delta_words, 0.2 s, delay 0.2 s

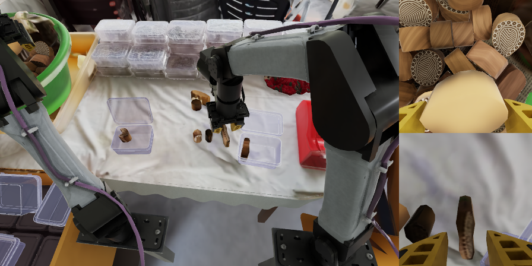R 50 503 371, -1 100 1, 99 1 15, 32. L -516 311 504, -27 90 35, 83 4 55, 64. Camera 548, -4 82 58, 100 5 0

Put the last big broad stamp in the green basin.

R left 1 down 15 away 2 tipnear 1 tipright 1 open 1 L left 2 down 34 away 3 tipnear 4 tipright 3 close 35
